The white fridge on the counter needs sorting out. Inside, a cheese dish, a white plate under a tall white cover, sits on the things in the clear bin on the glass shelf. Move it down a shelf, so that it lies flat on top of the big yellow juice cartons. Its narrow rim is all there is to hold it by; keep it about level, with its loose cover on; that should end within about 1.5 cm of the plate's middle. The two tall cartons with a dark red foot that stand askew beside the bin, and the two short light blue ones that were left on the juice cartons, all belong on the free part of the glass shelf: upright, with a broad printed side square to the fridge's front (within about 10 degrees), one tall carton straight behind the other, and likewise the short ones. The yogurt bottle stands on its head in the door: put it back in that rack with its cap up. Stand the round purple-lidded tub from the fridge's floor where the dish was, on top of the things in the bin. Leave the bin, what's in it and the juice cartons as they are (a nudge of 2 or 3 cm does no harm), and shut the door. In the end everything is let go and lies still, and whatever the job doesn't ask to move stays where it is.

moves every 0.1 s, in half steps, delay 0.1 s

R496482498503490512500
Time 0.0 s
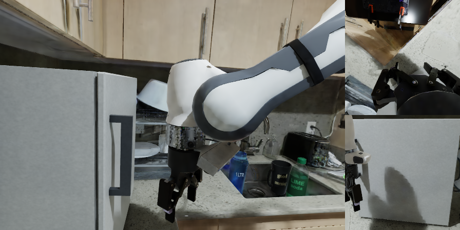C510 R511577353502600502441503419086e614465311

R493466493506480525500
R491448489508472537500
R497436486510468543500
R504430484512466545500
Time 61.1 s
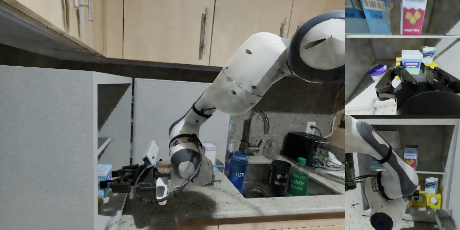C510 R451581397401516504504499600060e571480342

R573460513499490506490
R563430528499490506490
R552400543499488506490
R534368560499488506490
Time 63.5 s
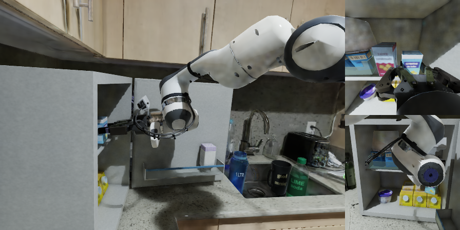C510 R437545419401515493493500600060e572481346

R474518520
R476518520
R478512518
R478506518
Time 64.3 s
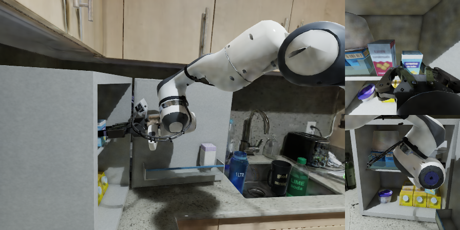C510 R435547420401515494494501600060e570483347

R484502515504498502520
R489506509504498500514
R494512503502498500505
R498512498
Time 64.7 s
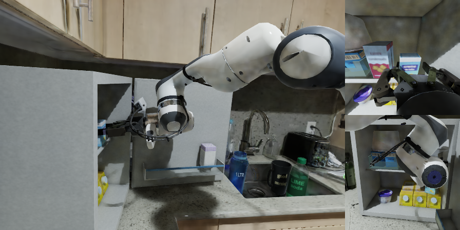C510 R433547422401514494494499600080e569485348

R500506496
R502500496
R504496496
R504496496
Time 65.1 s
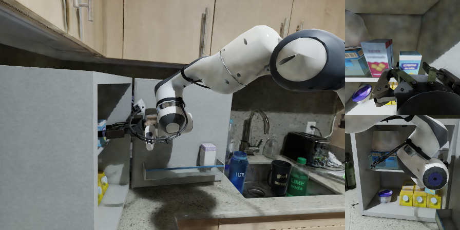C510 R433548422401514493493499600080e568485349

R504498496
R504498496
R504498496
R504498496
R504498496
R504498496
R504498496
R504500496
R504500496
R504500496
R504500496
R504500496
R504502498
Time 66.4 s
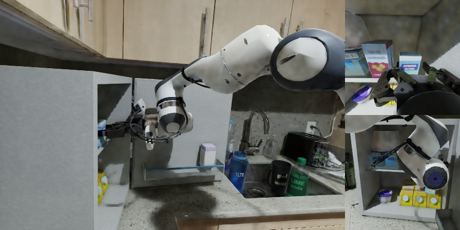C510 R433547422401513493493499600080e568485349

hold
hold
hold
hold
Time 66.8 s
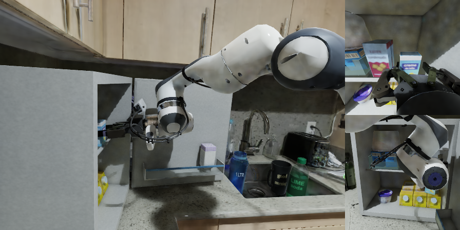C510 R433548421401514493493500600080e569484349

hold
R526500501
R550500503
R578500506
R596498508
R602496504
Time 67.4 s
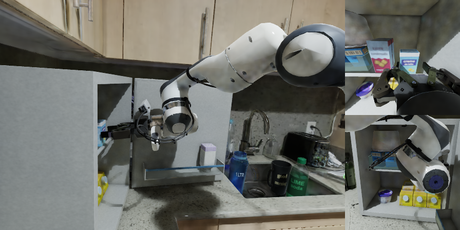C510 R441548423401514493493499600080e572482348

R593518497500510500500
R581542492500520500500
R563554488498524500500
R541572488498532500500
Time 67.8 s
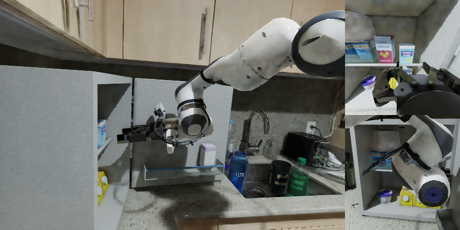C510 R454553423401514498498499600080e578478346

R521582492500538500500
R505584490500538498500
R489588487500538498500
R479592492498536496500
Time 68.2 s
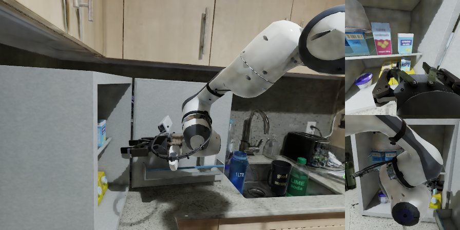C510 R457564421402512515515499599080e577478344

R472594497498534496500
R474576503498524496500
R463562504498516496506
R457546508498512496506
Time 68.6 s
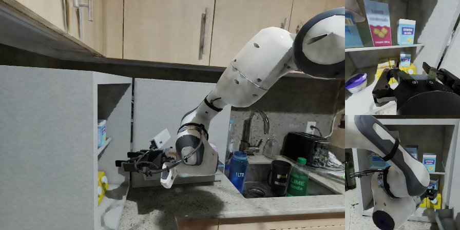C510 R455574418405513527527500596082e573480344

R449536511500508498505
R445532511500508498500
R447532511498506496500
R451532511498506496500e468532521
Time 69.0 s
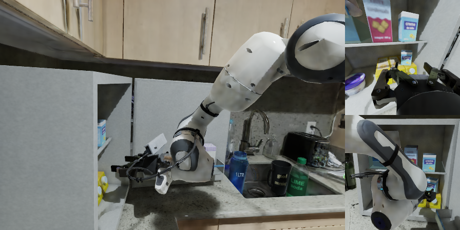C510 R451577417405512529529499596087e570482344

R454530514498506496500e472530521
R458528516498506498500
R464528519498508498500
R464528519498508498500
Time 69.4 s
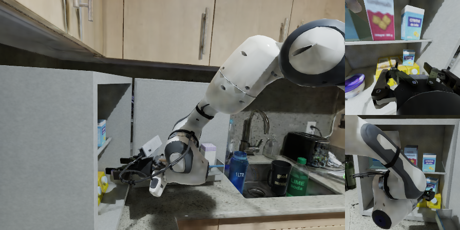C510 R448578416405512529529499596087e568484345

R468526517496506496500
R472524517496506496500
R476520518496506498500
R480518518496506498500
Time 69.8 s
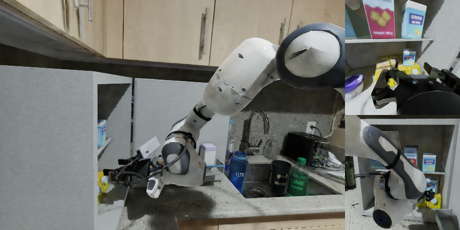C510 R446579416405513529529499596087e567485346

R480518518496506498500
R480518518496506498500
R482516514
R487512511
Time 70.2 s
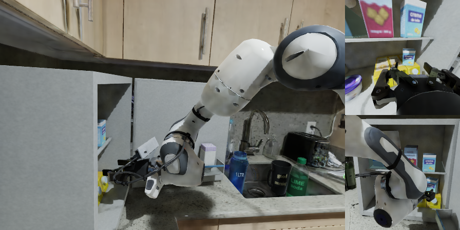C510 R445581417406514530531500595087e566486347

R493506507
R498500504
R502496502
R502496498
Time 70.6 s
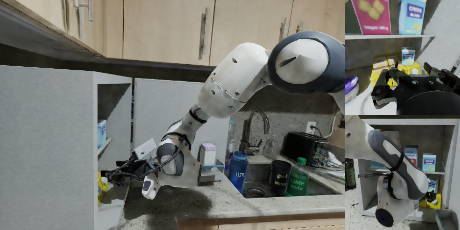C510 R443582419406514531532500595087e564487347

R504496496
R504496496
R504496496
R504496496
R504496496
R504496496
R504496496
R475500506
R446504513500504500500
R438506516
R426516521
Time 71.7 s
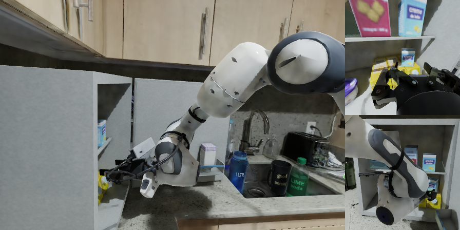C510 R440580419406514533533500594087e563489348

R423524522
R427528525
R433528525
R444526520
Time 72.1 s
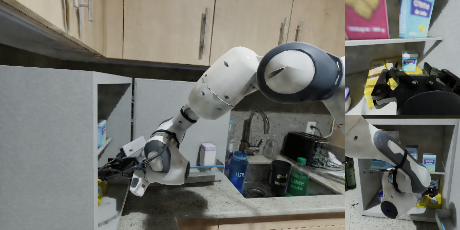C510 R432581422407514533533499594087e559493349

R450522517e474544523
R456520514e478538522
R460516514
R466516519
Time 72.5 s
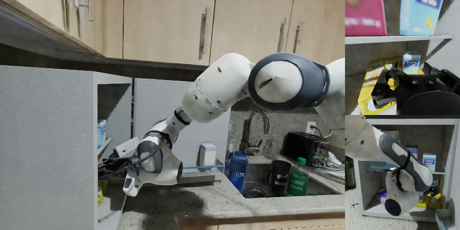C510 R428583422407514533533500594087e557496351

R468516519
R468518517
R473518513
R477518512
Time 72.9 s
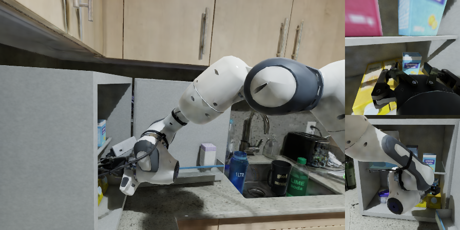C510 R425583424407514533533500594087e556498352

R481516508
R485514509
R485514507
R487514507500500500460
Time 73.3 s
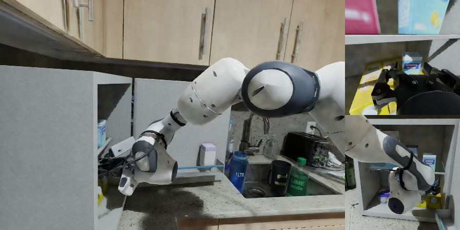C510 R424583424407514533533500594087e555500352

R489512505500500500460
R492510503500500500460e499512512
R494504501500500500460e501506510
R498500502500500500460
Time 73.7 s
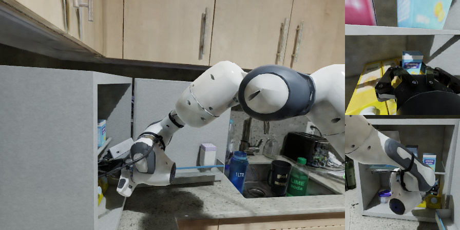C510 R423585425407514533534500594060e554501353

R500500500502500498460
R502500500502500498460
R502500498502500498460
hold
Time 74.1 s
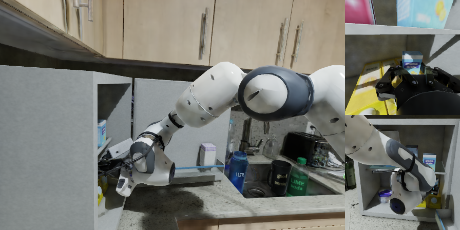C510 R422585425407514533534500594060e554502354

hold
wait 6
R518480498500498500490
R534460497500496500490
R565460494500490500490
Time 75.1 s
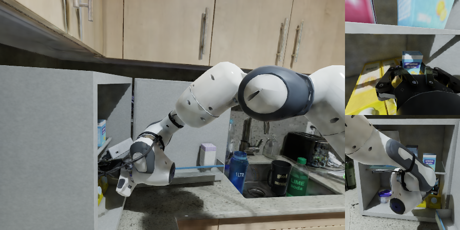C510 R423585426407514534534499594060e555501354

R590460487498486502490
R605462478498484504490
R589464473495484506490
R590466465495482508490
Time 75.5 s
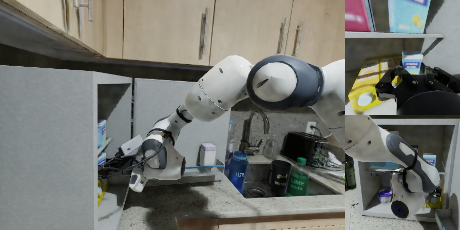C510 R435583428406517530530497595060e561495355

R592464461495480508490
R601464460495480508490
R586464464495484508490
R598440464495478508490
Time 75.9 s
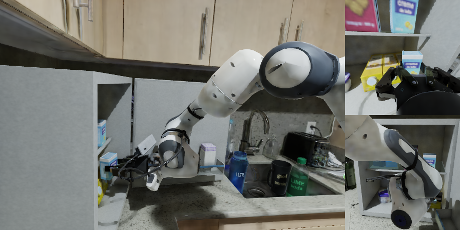C510 R446583427404517524523496597060e568489355

R612416463493472507490
R600374466493470507490
R581340472493472507490
R551366469493478505490
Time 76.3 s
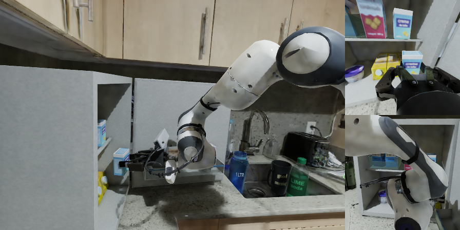C510 R459572426402516512512496599060e577482352

R532358463493478505490
R522358462492476503490
R509352469492474503490
R498342476492474503490
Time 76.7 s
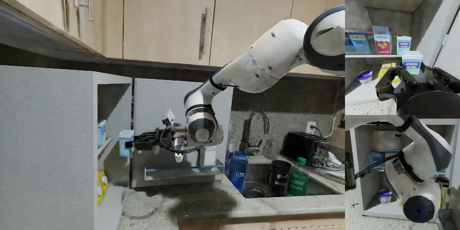C510 R461553424401516503502496600060e584475347

R468388481491480505490
R440444480492486503490
R430492479492488501490
R416522479492490499490
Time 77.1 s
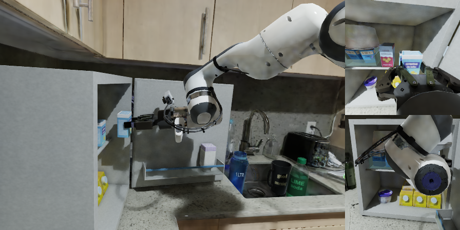C510 R456539423401514497496496600060e586474345

R407532487492492499490
R410524495492496499490
R416514498492498501490
R422504500492500503490
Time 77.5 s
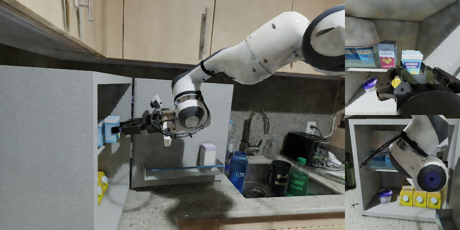C510 R446545420401516494494496600060e580478348

R430498501492500503490
R444494500494500503490
R450494499494498503490
R454494499494498503490
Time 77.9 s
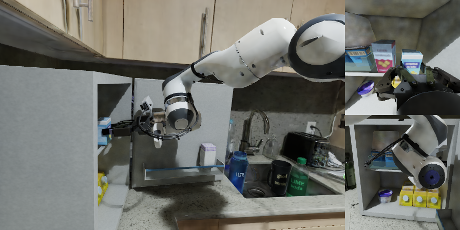C510 R439546420401515494494496600060e576481350

R458496498492498503490
R460496498492500501490
R466500497492500501490
R470502495492500501490
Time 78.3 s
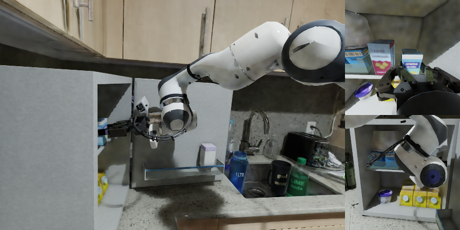C510 R436547421401516494494496600060e573483351

R475504493492500503490
R477506494494498503490e491514513
R480504494494498503490e493512511
R482502494
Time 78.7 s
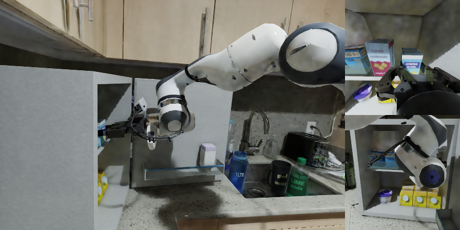C510 R434547420401515495494498600060e573483351

R486502497
R486502497
R486502497498498502520
R486502497498498502520
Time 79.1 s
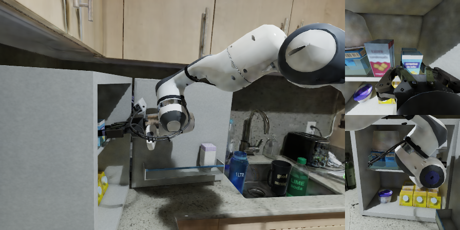C510 R434547421401515494494498600060e572484352

R488502497498498502520
R492502497498498500514
R498502500498500500505
hold
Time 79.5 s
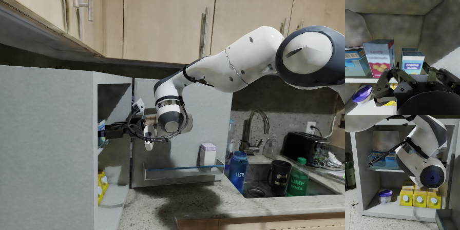C510 R432548420401514494494498600080e572485353

hold
hold
hold
hold
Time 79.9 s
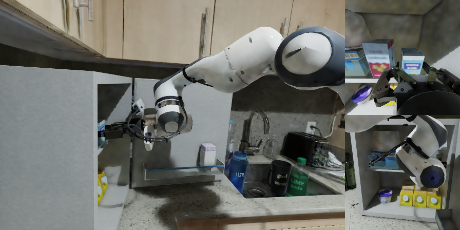C510 R432548420401514494494499600080e571485353

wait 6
R502498496
R500498496
R500498496
R500498496
R502498496
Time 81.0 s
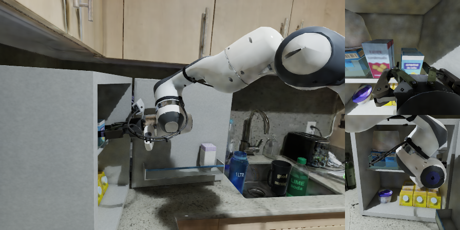C510 R432548420401514494494499600080e571485353

R502498498
hold
hold
hold
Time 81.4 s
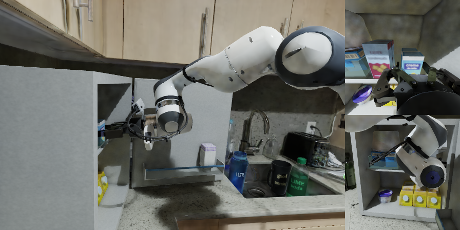C510 R432548420401514494494499600080e572484352

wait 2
R528502499
R554500501
R581492498512496499500
R599484494524494498500
R592482489528494499500
